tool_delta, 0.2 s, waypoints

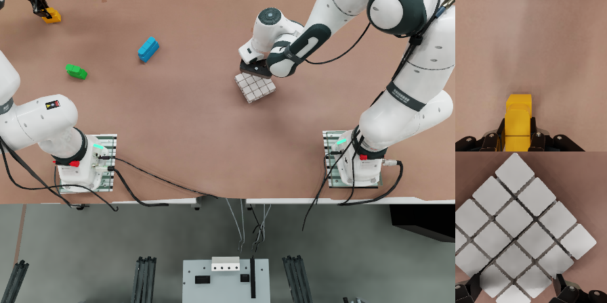R 126 1154 625, -2 100 -2, -96 -1 28, 84. L -774 1120 895, 0 100 -1, 18 -1 -98, 31. Camera 1163, 0 97 24, 100 0 0

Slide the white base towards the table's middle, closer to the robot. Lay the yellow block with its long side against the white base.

R503486494501497505501 L500499499500500500469
